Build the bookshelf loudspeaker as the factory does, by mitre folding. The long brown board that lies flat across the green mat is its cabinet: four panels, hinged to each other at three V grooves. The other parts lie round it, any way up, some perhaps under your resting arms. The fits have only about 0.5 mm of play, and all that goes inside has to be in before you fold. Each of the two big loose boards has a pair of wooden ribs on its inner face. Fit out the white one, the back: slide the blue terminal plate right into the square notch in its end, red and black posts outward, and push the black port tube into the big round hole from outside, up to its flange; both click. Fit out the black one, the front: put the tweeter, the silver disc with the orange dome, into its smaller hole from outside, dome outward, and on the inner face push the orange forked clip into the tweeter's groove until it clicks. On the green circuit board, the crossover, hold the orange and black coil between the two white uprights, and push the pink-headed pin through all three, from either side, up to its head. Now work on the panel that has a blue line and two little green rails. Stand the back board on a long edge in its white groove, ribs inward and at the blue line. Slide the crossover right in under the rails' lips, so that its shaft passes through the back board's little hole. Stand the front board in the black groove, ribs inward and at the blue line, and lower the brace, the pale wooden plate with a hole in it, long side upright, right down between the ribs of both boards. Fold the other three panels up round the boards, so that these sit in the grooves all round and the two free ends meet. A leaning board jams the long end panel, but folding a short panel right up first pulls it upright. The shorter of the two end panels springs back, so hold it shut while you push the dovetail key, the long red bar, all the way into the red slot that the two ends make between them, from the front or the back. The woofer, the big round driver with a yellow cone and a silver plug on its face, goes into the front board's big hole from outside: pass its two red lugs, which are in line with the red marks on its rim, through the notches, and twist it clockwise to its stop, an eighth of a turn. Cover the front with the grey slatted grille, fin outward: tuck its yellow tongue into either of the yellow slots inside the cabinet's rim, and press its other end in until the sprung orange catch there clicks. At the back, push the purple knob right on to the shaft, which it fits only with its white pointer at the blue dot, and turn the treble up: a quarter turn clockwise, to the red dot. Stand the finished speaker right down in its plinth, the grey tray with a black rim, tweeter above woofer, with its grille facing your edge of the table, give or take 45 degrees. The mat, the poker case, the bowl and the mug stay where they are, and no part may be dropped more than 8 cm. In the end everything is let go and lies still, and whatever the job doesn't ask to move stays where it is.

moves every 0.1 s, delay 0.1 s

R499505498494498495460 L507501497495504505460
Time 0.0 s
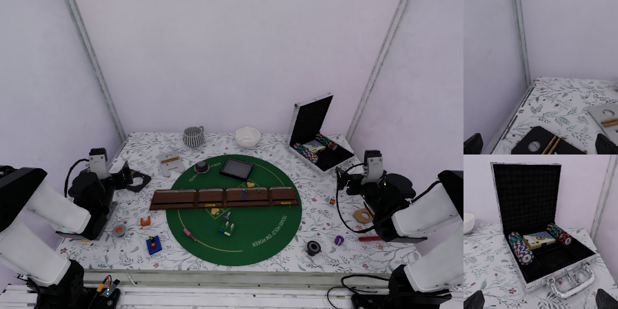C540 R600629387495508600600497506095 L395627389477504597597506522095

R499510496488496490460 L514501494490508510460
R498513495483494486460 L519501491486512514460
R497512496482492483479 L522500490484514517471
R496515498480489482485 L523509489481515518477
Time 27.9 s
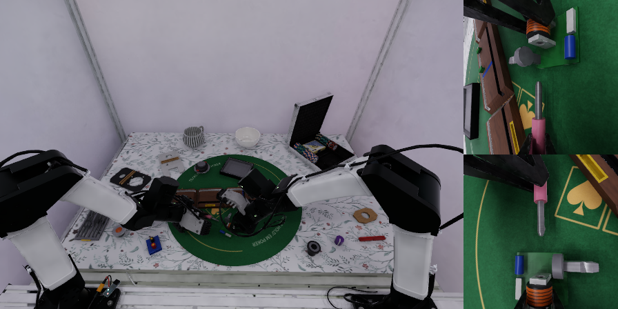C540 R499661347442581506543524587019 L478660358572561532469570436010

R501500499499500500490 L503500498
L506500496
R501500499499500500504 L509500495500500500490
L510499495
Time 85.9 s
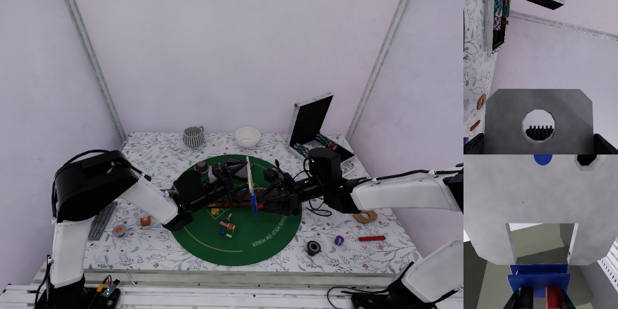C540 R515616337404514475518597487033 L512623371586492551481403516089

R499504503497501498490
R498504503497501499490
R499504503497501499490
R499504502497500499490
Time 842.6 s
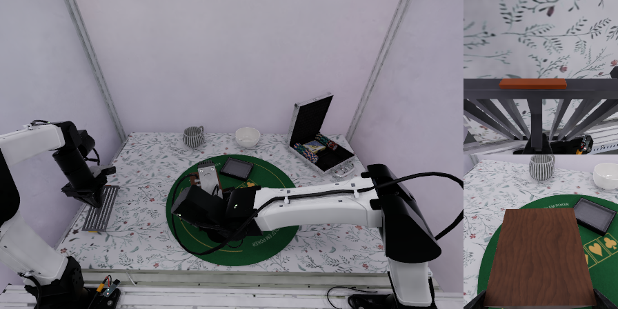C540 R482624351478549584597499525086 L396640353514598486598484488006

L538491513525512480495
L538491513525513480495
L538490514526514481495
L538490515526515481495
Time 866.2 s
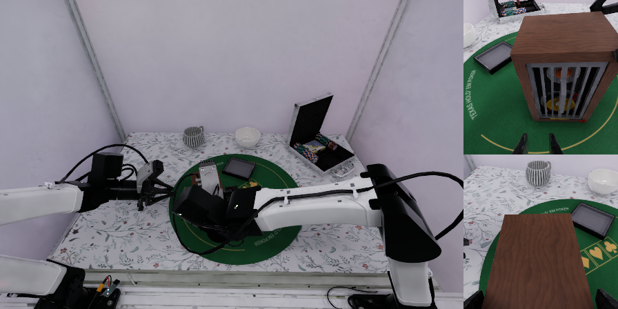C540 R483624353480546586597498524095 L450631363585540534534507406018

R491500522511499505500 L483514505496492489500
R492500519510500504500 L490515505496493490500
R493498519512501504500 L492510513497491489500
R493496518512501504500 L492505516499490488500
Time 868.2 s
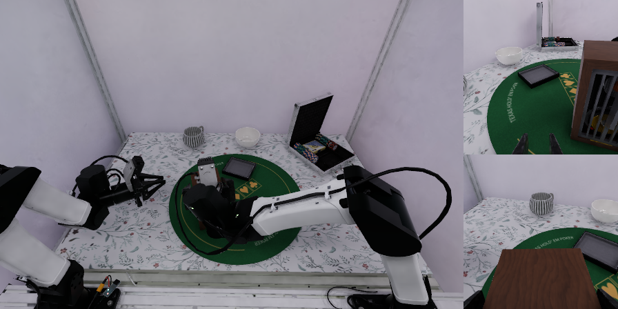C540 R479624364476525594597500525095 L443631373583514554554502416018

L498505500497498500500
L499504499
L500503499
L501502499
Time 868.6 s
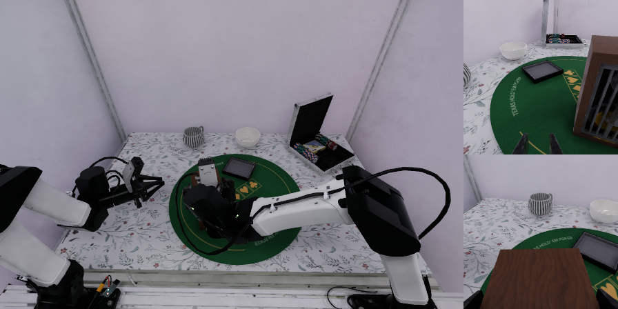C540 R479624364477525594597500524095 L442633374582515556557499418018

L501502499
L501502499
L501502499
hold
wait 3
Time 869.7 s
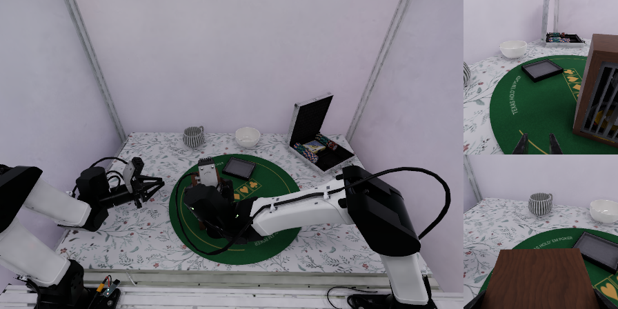C540 R479624364476525594597500524086 L442633374582516556557499418018

R500500499500500500487
R500500500500500500487
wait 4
R500487500
R500473500
R500461500
R500448500
R501449500
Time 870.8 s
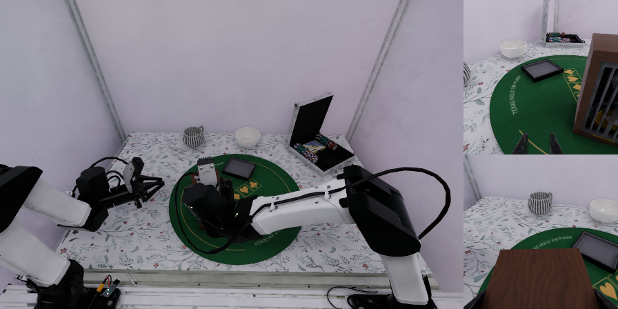C540 R479623364477527594597498524086 L442633374582516556557499418018

R501451500502500504490
R501453501503500506490
R501453501503500507490
R501453501503500507490
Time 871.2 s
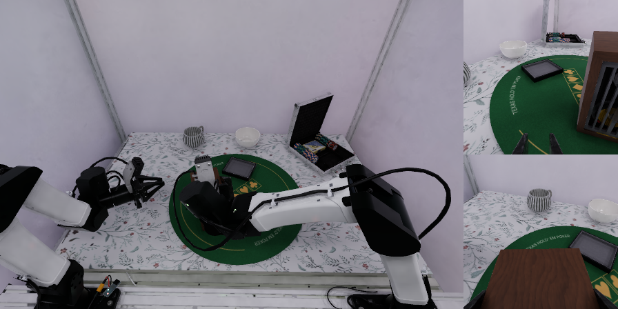C540 R479623364478529593597495525086 L442633374582516556557499418018

R501453501503500507490
R501454501504500508490
R499455502504501510490
R497458503505501513490
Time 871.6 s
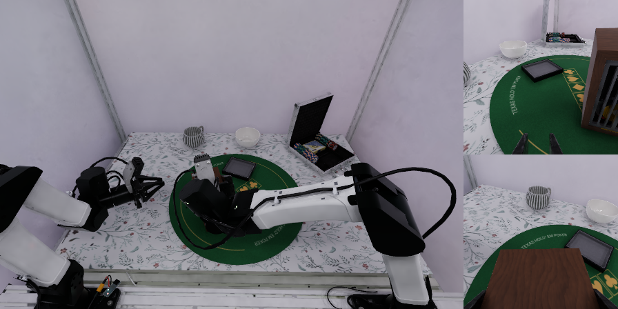C540 R481621363479531592596489526086 L442633374582516556557499418018

R495464503505502513490
R496475503504501511490
R496487503503502508490
R497497502502502505490
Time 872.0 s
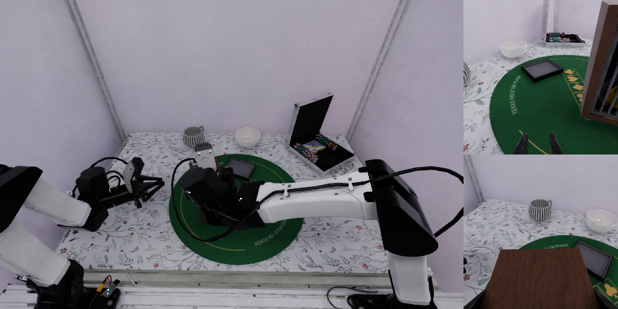C540 R480612363476527593597496526086 L442633374582516556557499418018

R498501502501502503490
R499502502
R499503501
R499505501
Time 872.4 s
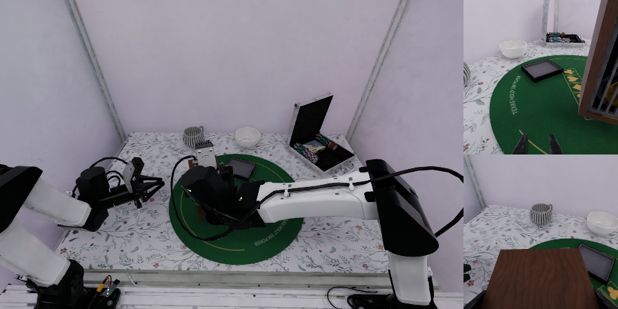C540 R480610364476525594597499525086 L442633374582516556557499418018

R499505501
R499507500
R499507500
R499508500
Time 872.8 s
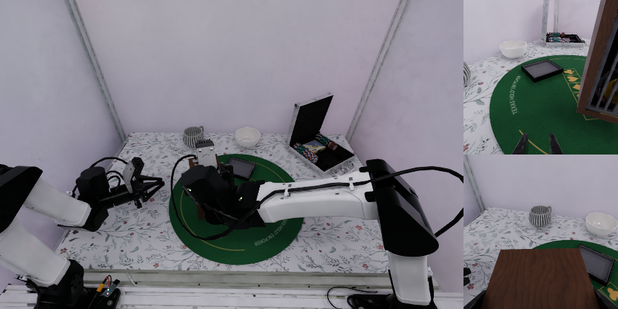C540 R480609364477524594597500524086 L442633374582516556557499418018

R498507500
R498507500
R499507500
R499505500
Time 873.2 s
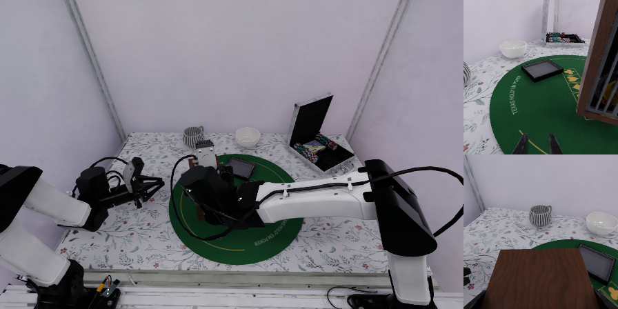C540 R479610364477525594597500524086 L442633374582516556557499418018

R500503500
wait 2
R505498510500494500490
R510495520500489500490
R515495532500483500490
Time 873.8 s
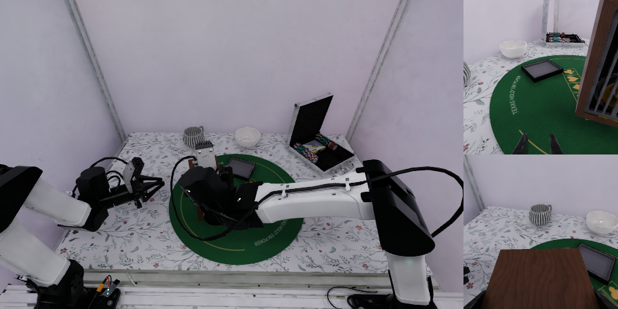C540 R479611365476525594597500525086 L442633374582516556557499418018

R519493538500478499490
R514482530501478501490
R508471525503475504490
R502465521504471506490
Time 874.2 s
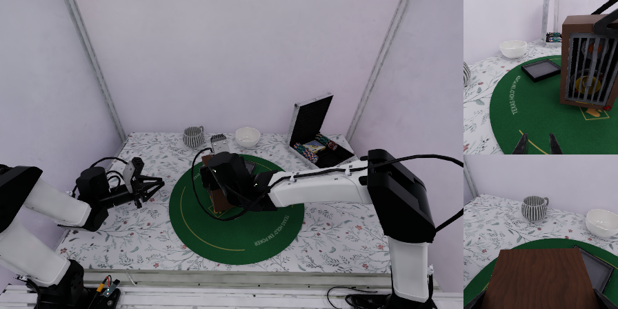C540 R490618383470531590594495533086 L442633374582516556557499418018

R497466512504471507490
R498469513504469507490
R502470518505469506490
R501471514505471506490
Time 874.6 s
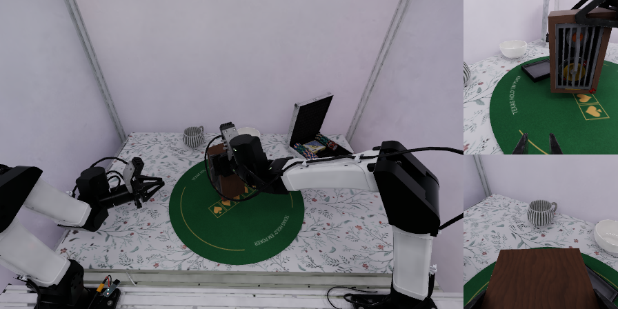C540 R492616391455532583588498548086 L442633374582516556557499418018

R503469516506471506490
R501467516507469507490
R495467511507470507490
R494466514508468508490
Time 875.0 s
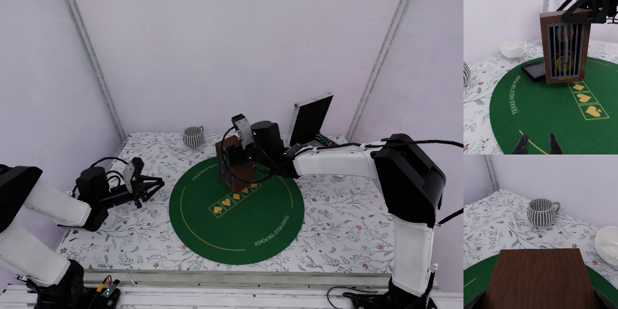C540 R501617403441535573578500563086 L442633374582516556557499418018

R492468518508467507490
R490475514507468506490
R493484511506469504490
R493490504504471503490
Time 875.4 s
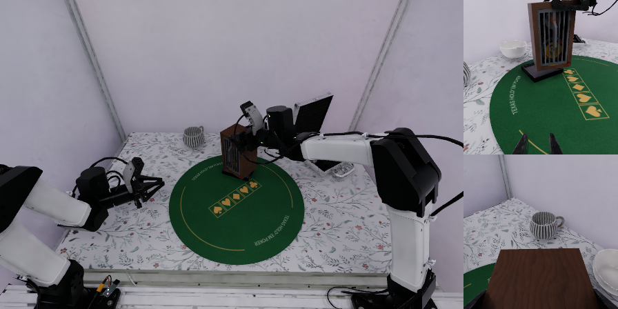C540 R505612415430530565568500573086 L442633374582516556557499418018

R491491498503472503490
R489489495504473504490
R488485490505476504490
R488484488505478505490
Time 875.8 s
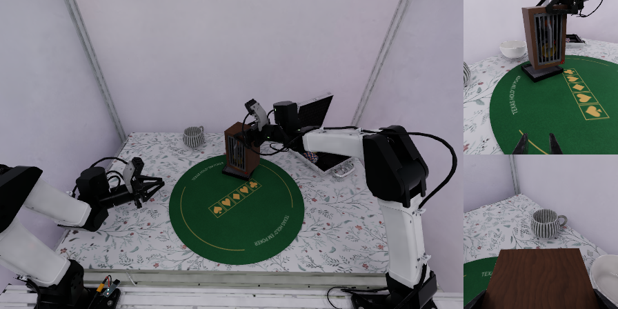C540 R507615420423532556559501581086 L442633374582516556557499418018

R488484488505480505490
R488485488505481505490
R490486490505482504490
R491488490504482504490
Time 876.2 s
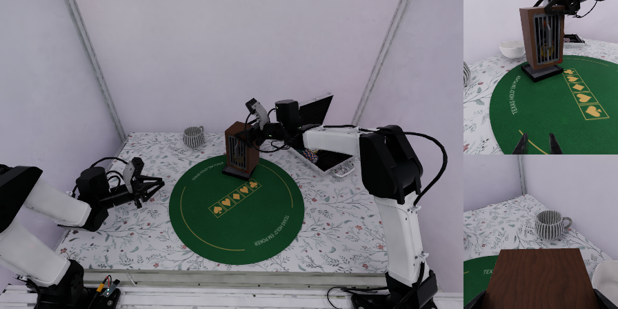C540 R507616422420531551554501584086 L442633374582516556557499418018

R492488491504483504490
R492487489504484504490
R490486486504484504490
R489484483504485504490
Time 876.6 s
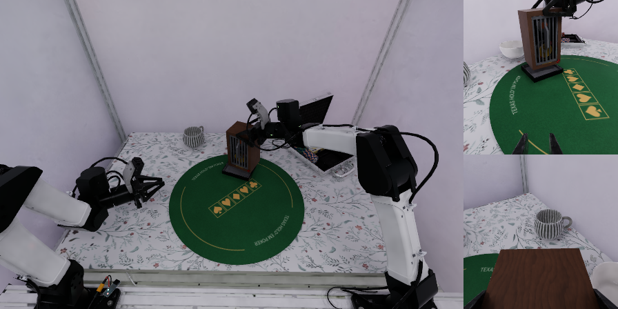C540 R508617424419531549552501585086 L442633374582516556557499418018

R487483482504485505490
R488483482504486505490
R488483483504486505490
R489483484504487505490
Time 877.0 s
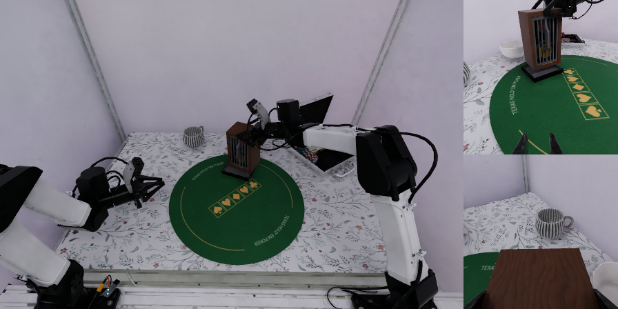C540 R508617423417531547550500587086 L442633374582516556557499418018

R490484486504488505490
R491485488503490504490
R493488491502493504490
R496490493502495503490
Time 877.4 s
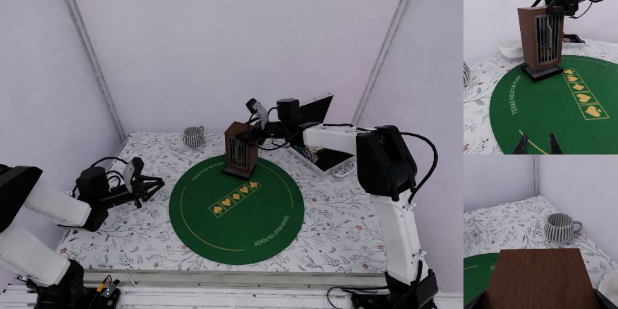C540 R506615421414528542544500590086 L442633374582516556557499418018

R498494496501497502490
R499497497
hold
hold
